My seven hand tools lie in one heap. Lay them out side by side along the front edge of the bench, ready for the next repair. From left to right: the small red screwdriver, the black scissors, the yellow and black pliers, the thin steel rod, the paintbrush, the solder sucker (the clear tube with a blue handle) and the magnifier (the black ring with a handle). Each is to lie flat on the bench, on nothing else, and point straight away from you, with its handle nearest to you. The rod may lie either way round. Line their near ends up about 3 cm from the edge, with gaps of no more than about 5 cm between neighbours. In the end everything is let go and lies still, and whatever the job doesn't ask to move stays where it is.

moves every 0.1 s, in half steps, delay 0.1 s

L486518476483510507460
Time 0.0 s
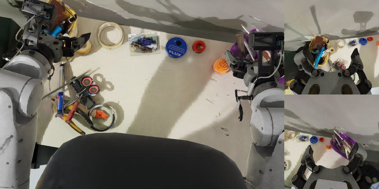C581 R566709313497558581600503502121e562705189 L452707328529557577595495469121e422700208

L474536451466522513460
L454544436455530523460
L446554423446536529460
L439558420445538535460e279392577
L435562419446540543463e277344591
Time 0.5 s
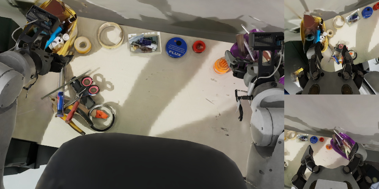C581 R566709313497558581600503502121e562705189 L446718312533585542585492448056e406694217

L430570412447542553479e338332602
L426568414452542554491
L445562430461536547500
L456556452470530541500
L476546475478522530500
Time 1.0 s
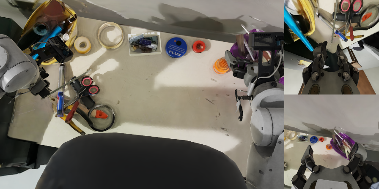C581 R566709313497558581600503502121e562705189 L432735290501600495565495424027e375662240

L487536496487514522500
L499518504494508511500
L502504502
hold
hold
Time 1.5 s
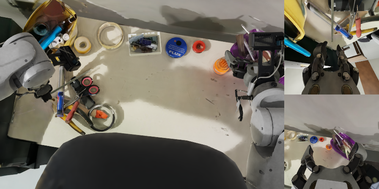C581 R566709313497558581600503502121e562705189 L429741289487598487559497419027e378657251

hold
L500520498502500498500
L502540500503502493500
L499548496
L497548496502500498500e503498506
L501538496e503492510
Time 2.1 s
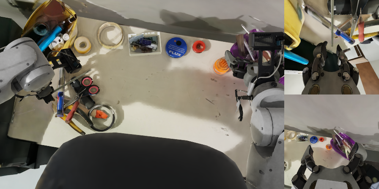C581 R566709313497558581600503502121e562705189 L430748289491599489558496419027e378658250

L498526498
L500516500
L500514500
L500510500500500500489
L500506500500500500489e502488510
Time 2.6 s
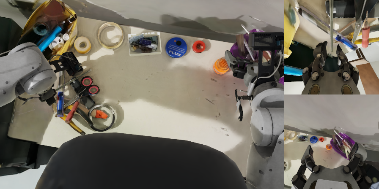C581 R566709313497558581600503502121e562705189 L430754288491599489558496419025e379658252

L500502500500500500478e499486508
L496500503502500500483
L496500501502500500493
hold
hold
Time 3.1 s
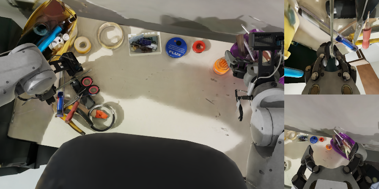C581 R566709313497558581600503502121e562705189 L430754288491599489558497419006e379656253

hold
L500490500
L500480500
L500466502
L501454504
L503446504
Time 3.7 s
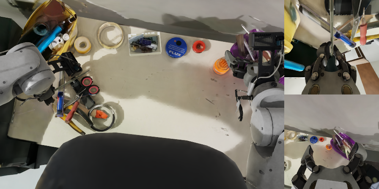C581 R566709313497558581600503502121e562705189 L429750288491599489558496418006e378655252

L503442504e489462506
L501464506e495472507
L499486506
hold
hold
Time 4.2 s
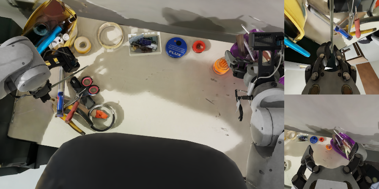C581 R566709313497558581600503502121e562705189 L430742288491599490558497418006e377650254

L534502497500520498496
L566504494502542498496
L606506490501564496496
L622506489501574494496
L634506489501578492496e579514567
L630506490501578494496e587506568
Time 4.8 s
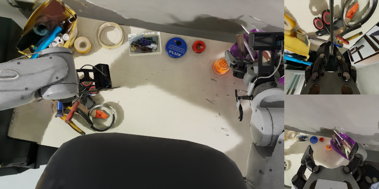C581 R566709313497558581600503502121e562705189 L451743286491599495513496401006e388655262

L628506492501578496496
L628506492499578496496
L630506490497578494496
L630506492497576494496e612488545
L628508492497576496496e619480538
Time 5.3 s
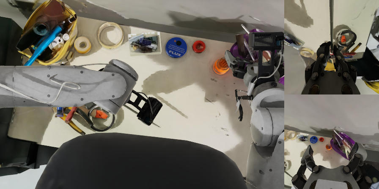C581 R566709313497558581600503502121e562705189 L483745283494600499444496418006e412657276

L625506497500578498496
L626506493497576496496
L628506490495574497496
L621514500498578500496e678396497
L620526506500586502496e685426463
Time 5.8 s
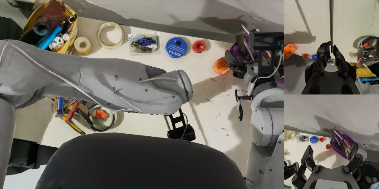C581 R566709313497558581600503502121e562705189 L514747279499600496405498470006e443649281

L590552506501576504496e656468450
L564572506501566506496e631502441
L530568508503542508496e586522452
L505550507505516505496e540528470
L499532504
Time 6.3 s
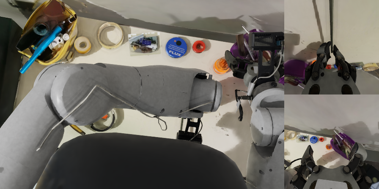C581 R566709313497558581600503502121e562705189 L529759280496600498401496513006e469644273

L500520500
L502510500
hold
hold
hold
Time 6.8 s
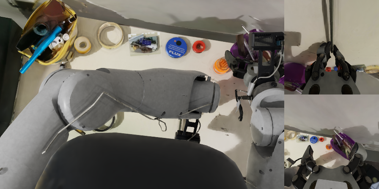C581 R566709313497558581600503502121e562705189 L529763280496600498401496513006e471647272

hold
L500500500500500500514
L500500500500500500511
L500476500500500500508
L500454500
L487422506502498498517
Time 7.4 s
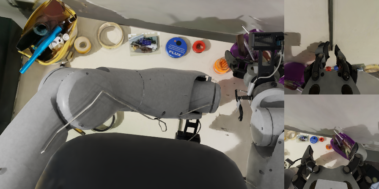C581 R566709313497558581600503502121e562705189 L529760280495600498401496514015e469645273

L471402509501496496517
L429428515501494494511
L396464518501494492500
L373488518501492494500e403438529
L371496518501492496500e414438517
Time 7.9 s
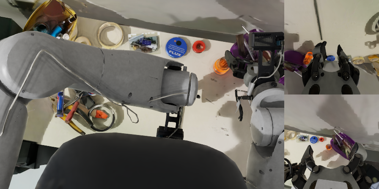C581 R566709313497558581600503502121e562705189 L513746283501600499400501509032e451631282

L366500523502494500500
L368500522501492496500
L371500518501492496500
L369500518501492496500
L369500518501492496500
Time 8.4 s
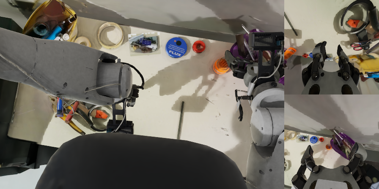C581 R566709313497558581600503502121e562705189 L478746289506600501400506503032e424620283

L369502516501492496500
L371502516501492496500
L371500516501492496500
L387500515502492498500e415490459
L405500513502492498500e427496463
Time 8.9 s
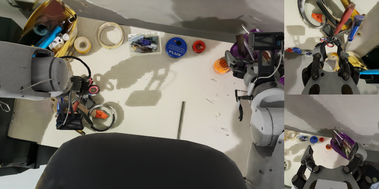C581 R566709313497558581600503502121e562705189 L450746293510599503401510499032e404615277

L436500508501494496500
L455500507
L479498505
L490498503
hold
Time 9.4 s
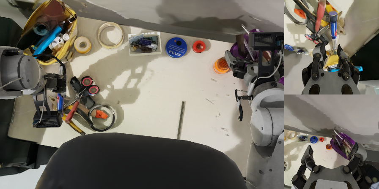C581 R566709313497558581600503502121e562705189 L438746294512599504401512496032e395614272

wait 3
L500524500
L500550500
L500554500
L502544500
L502528502
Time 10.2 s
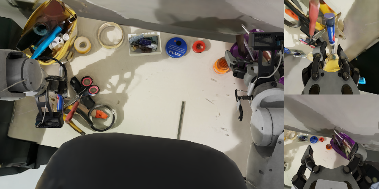C581 R566709313497558581600503502121e562705189 L437754294512599504401512496032e396619274

L502520502
L503510504502500500496
L502504502
L504500501500500500470
L504500501500500500472
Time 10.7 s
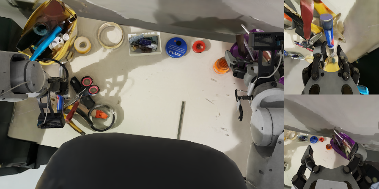C581 R566709313497558581600503502121e562705189 L437758294512599504401512496023e397623275

L502500502500500500484
L502500502500500500484
L502500502500500500484
L503490491
L505480483
L506458473
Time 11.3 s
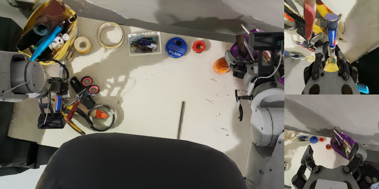C581 R566709313497558581600503502121e562705189 L437757293511599504401512496017e397621275

L505438469
L510426470
L512424470
L509454482
L505484495
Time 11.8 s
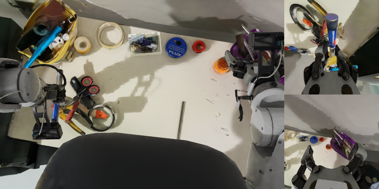C581 R566709313497558581600503502121e562705189 L439742286511599504401512496017e391611269

Le491504495
Le491506495
hold
hold
hold
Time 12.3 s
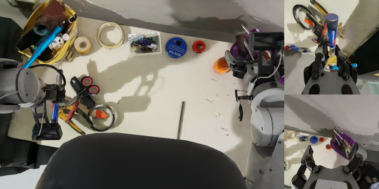C581 R566709313497558581600503502121e562705189 L439741286511599504401512496017e391611268

L533502491502502500490
L564504484504502499490
L601504474506504497490
L621506469508506497490
L630506464505508495490
L630506462505508495490
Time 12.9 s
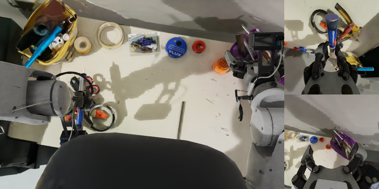C581 R566709313497558581600503502121e562705189 L459742282512599510401512498017e400618276

L630506466507506495490e576562537
L631508468507506495490e584564532
L630508466507506495490
L628506466507506495490
L628506466505504495490
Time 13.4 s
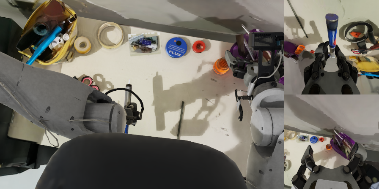C581 R566709313497558581600503502121e562705189 L491743274516597516401516503017e422631284

L631506468507504495490
L631506470507506495490e620530490
L629506468507506495490e620522479
L629504472510504497490
L627504468508504497490
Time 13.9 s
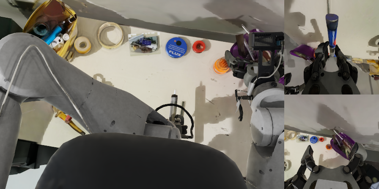C581 R566709313497558581600503502121e562705189 L523745267520596522402518508017e449641282

L625516471507504495490
L621528473507504495490
L578550480506504497490
L537568488506502497490
L508564499
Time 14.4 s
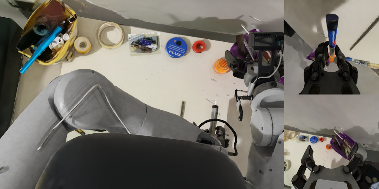C581 R566709313497558581600503502121e562705189 L549752261525593526403522513017e471650271

L501546496e499542482
L500528500e492536489
L498522498
L500510502
hold
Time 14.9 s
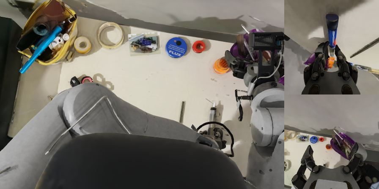C581 R566709313497558581600503502121e562705189 L550761261524593527403522513017e472658266

hold
hold
L500500500500500500514
L500500500500500500511
L493480493500500500509
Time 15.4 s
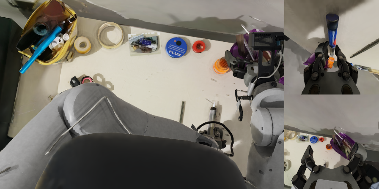C581 R566709313497558581600503502121e562705189 L550762261524593527403522513022e471658267

L488458486
L474426478496504503507
L462406474493508505507e460452545
L431420488491510507505e443440551
L405442500491510507500
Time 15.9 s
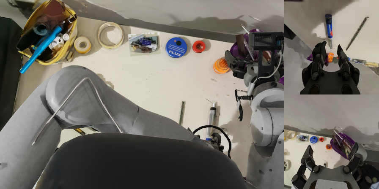C581 R566709313497558581600503502121e562705189 L542747256522595523403519516033e465651273

L383472518491510509500
L380490523491512509500e425428538
L373500528492510511500e432420529
L373500530494512513500
L373500530494510513500
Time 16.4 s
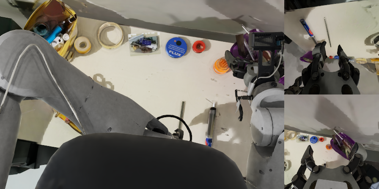C581 R566709313497558581600503502121e562705189 L514743260516598513404513524034e446634283

L372500526494510511500
L372500526494510511500e439428499
L370500526494510513500e446428494
L371500530494510513500
L372500526494508513500
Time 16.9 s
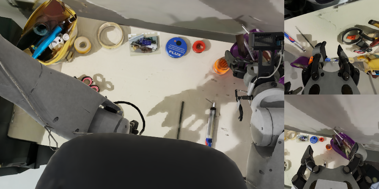C581 R566709313497558581600503502121e562705189 L482743265508600505406505534034e430619284

L370500526494508513500
L372500526494510513500
L388500523496508513500
L408498518498506510500
L435498512497504507500
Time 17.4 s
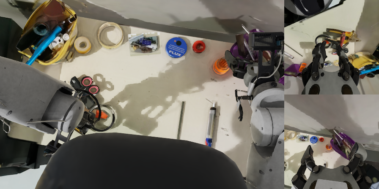C581 R566709313497558581600503502121e562705189 L453743271498600500410498543034e419608281

L453500507
L479500505
L492498503
hold
hold
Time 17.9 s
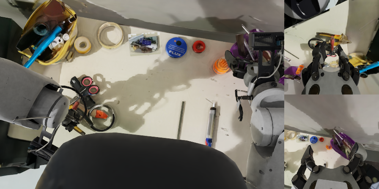C581 R566709313497558581600503502121e562705189 L445743273495600498410496544034e417606279

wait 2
L500524500502500500500
L500546500506502499500
L499548496
L501540494
L502528500
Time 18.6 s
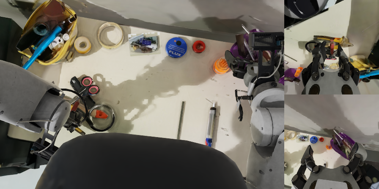C581 R566709313497558581600503502121e562705189 L445751272496600501410496544034e417612281

L500520502
L502510502500500498489
L502504502500500498489
L500502502500500500471
L500502502500500500476
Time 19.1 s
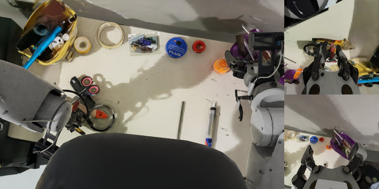C581 R566709313497558581600503502121e562705189 L445754273496600500410496544018e418616282

L500500500500500500489
L500500500500500500492
L500500500500500500492
L500500500500500500492
L500486500
L500472500
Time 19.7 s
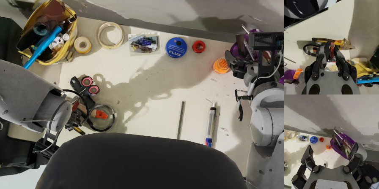C581 R566709313497558581600503502121e562705189 L445754273496600500410496544009e418615282

L500452500
L500438498
L500458500
L498486502
hold
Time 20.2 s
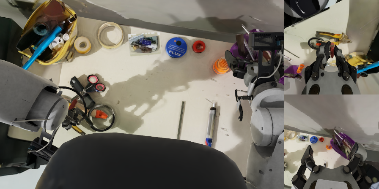C581 R566709313497558581600503502121e562705189 L445744273497600501410497544009e416607279

hold
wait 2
L532504485500492500492
L564506470500484500492
L604510450500478498492
L620512439500474498492
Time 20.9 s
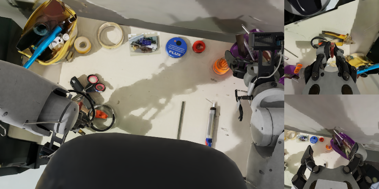C581 R566709313497558581600503502121e562705189 L455745268494600501406494532009e420614281

L630522436497474496492
L628528440497472496492
L588552456497478496492
L552574470497484496493e563572500
L518566487500492500493e552544498
